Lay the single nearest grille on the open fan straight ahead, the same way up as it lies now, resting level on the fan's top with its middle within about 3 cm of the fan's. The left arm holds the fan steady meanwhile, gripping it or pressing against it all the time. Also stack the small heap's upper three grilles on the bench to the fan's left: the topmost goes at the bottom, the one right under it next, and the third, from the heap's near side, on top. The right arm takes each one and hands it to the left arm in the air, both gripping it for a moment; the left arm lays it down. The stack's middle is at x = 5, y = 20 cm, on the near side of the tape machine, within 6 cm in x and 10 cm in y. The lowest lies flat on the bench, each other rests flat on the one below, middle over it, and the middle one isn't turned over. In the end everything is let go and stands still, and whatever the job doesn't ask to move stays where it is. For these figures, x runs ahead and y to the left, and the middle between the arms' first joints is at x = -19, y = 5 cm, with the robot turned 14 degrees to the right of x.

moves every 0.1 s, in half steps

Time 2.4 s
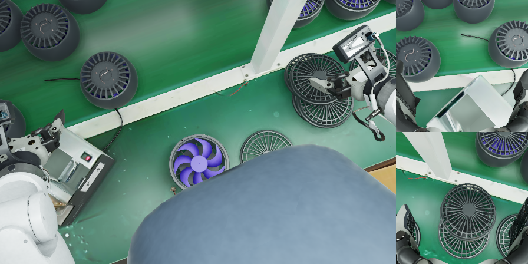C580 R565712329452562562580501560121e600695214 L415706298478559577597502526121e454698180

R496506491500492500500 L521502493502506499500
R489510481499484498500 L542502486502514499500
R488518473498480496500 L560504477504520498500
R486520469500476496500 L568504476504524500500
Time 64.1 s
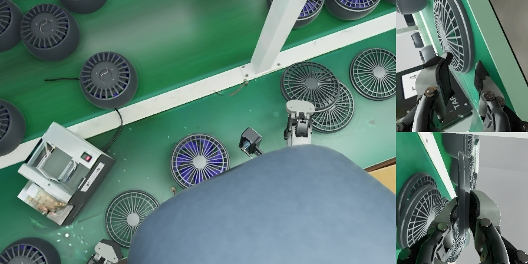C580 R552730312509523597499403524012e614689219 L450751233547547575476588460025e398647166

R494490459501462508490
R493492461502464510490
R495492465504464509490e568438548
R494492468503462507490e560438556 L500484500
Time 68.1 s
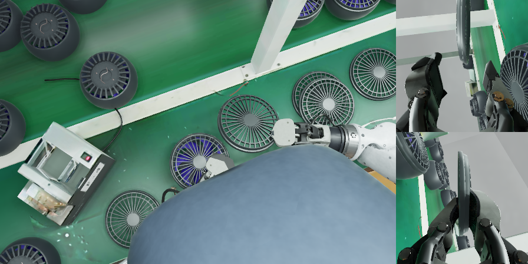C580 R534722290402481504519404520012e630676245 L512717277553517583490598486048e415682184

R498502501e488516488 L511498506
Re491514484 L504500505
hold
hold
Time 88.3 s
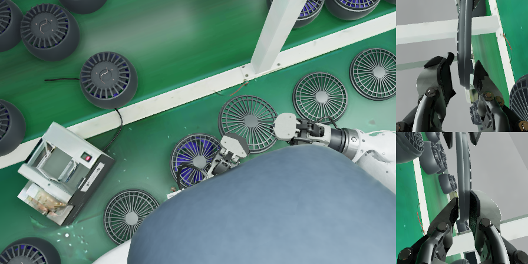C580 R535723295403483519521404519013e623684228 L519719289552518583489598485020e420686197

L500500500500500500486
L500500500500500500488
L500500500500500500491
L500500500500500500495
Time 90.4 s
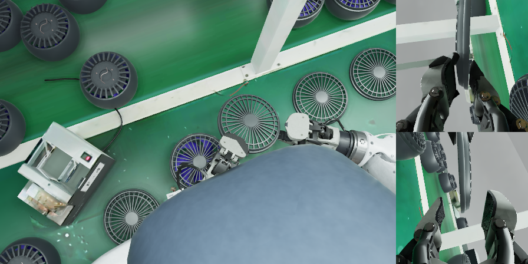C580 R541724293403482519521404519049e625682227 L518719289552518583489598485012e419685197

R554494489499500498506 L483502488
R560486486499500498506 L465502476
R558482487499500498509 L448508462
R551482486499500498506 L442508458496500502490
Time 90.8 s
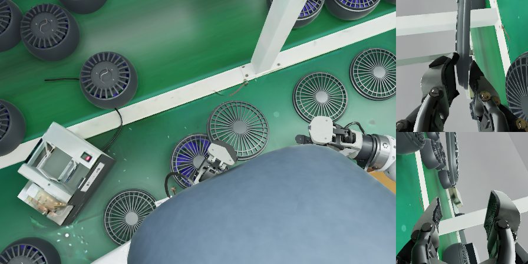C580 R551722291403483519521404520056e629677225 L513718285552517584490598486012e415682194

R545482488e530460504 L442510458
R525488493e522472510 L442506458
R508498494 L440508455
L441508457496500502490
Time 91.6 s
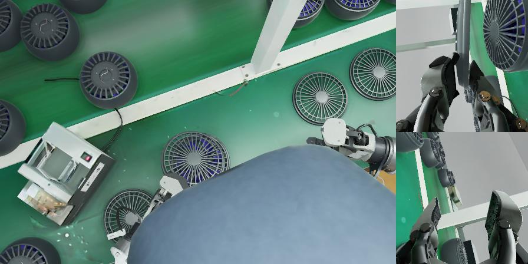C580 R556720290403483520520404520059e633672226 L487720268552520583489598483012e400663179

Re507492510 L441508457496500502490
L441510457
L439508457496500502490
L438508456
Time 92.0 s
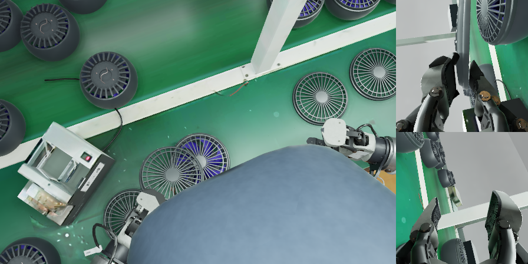C580 R556720289403483519520404520059e634671227 L476720260552521583489598483012e397652173

L439512457495500504490
L441514457495500504490
L440514455
L451516461
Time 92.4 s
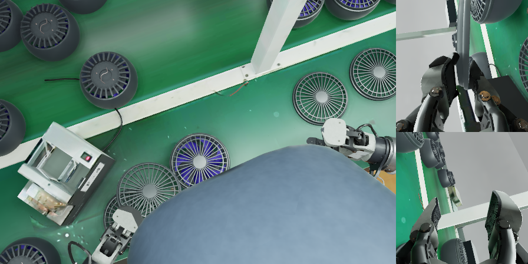C580 R556720289403483519520404520059e634671227 L466721253552522582488598482012e395644170

L460522461
L467522462
L468524464
L480516476
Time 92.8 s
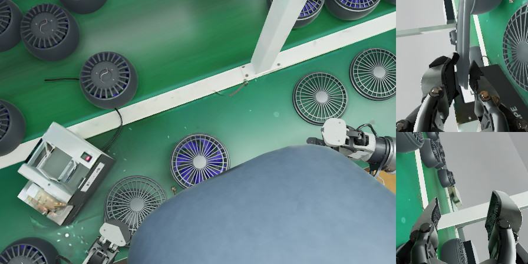C580 R556720290403483519520404520059e634671227 L459724246552522582488597481012e395642169

L485516481
L486514480
L487516482
L491512484
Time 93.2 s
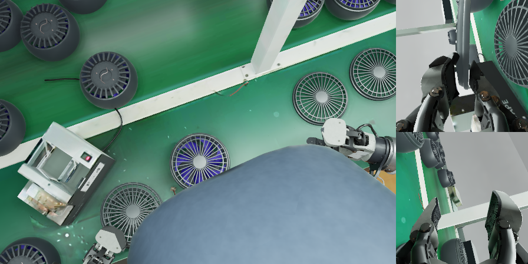C580 R556720290403483519520404520059e634671227 L456727242552523582487597481012e395641168

L492510486
L492510488
L492510488
L493510490
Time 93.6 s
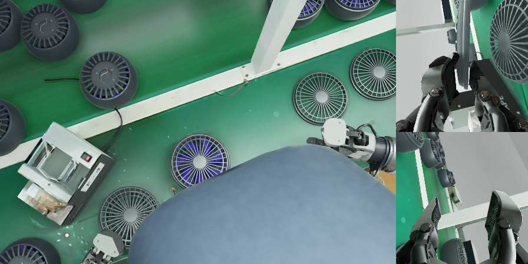C580 R556720290403483519520404520059e634671227 L455728240552523582487597481012e395642168

L495510489
L498506495
L498504496
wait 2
L498516501
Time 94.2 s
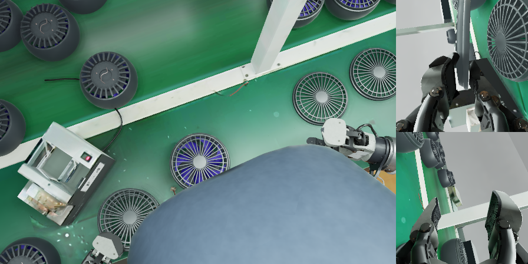C580 R556720289403483519520404520059e634671227 L454729240552523582487597481012e396643168

L497530503
L497532503
L499530503
L500524500
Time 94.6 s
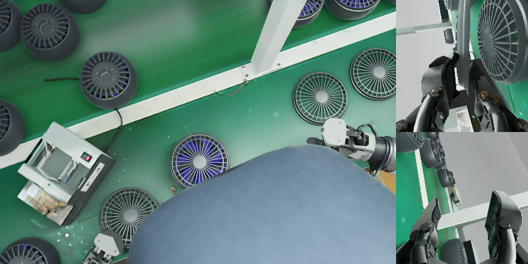C580 R556720289403483519520404520059e634671227 L454735240552523582487597481012e396647169

L500518500
L498520496489500505515
L498522496483500510515
L497518497481500511512
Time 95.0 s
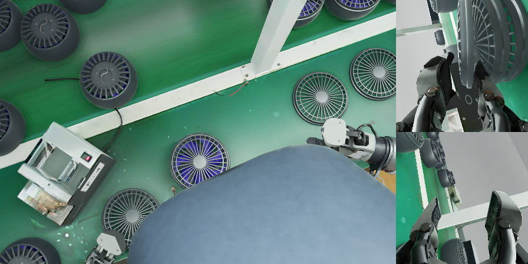C580 R556720289403483519520404520059e634671227 L454739240551531580484595474023e396647169

L497518499482500513500
L497518499482500513500
L497518499483500510500
L491508489490500507500
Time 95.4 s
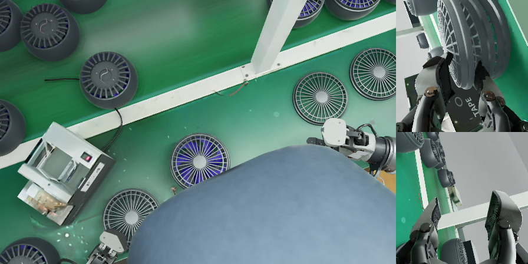C580 R556720289403483519520404520059e634671227 L454744239548546575476589461024e395643169

L484498479
L478494470
L479494468
L480478470498500501506
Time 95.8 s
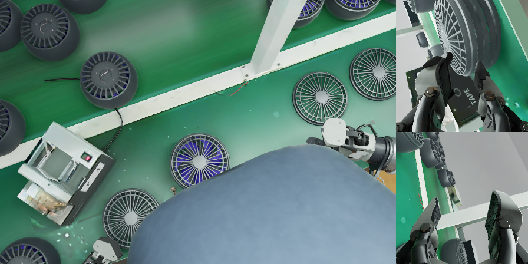C580 R556720289403483519520404520059e634671227 L450742234547547575475588461025e395639168

L481464471500500500506
L484448474500500500510
L486444473498500501507
L488450479498500501507
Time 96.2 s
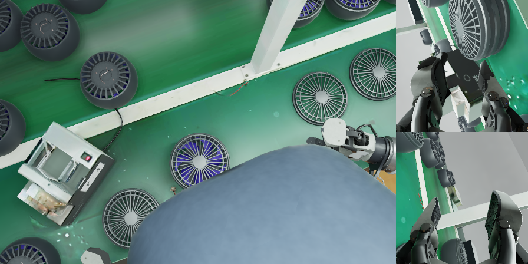C580 R556720289403483519520404520059e634671227 L447732229547547575475589461036e395628165

L490464483
L496482491
L500496496
L501500497
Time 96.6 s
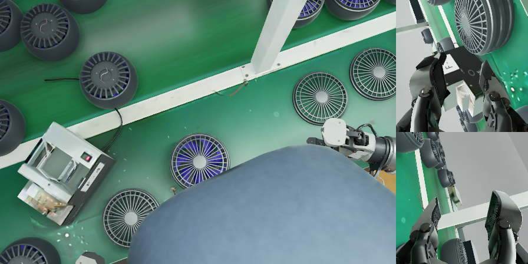C580 R556720289403483519520404520059e634671227 L446728228547547575475588460038e395623164

hold
hold
hold
hold
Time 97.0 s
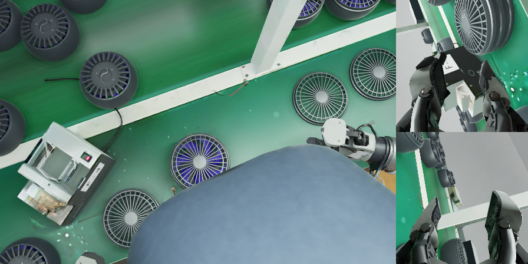C580 R556720289403483519520404520059e634671227 L446728228547547575475588460038e395623164

hold
hold
hold
hold
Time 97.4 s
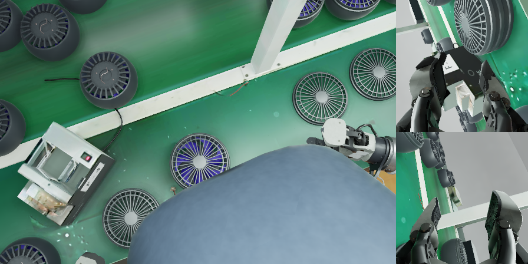C580 R556720289403483519520404520059e634671227 L446728228547547575475588460038e395623164

hold
hold
hold
hold
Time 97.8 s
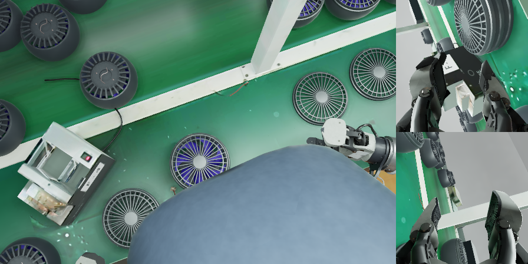C580 R556720289403483519520404520059e634671227 L446728228547547575475588460038e395623164

done
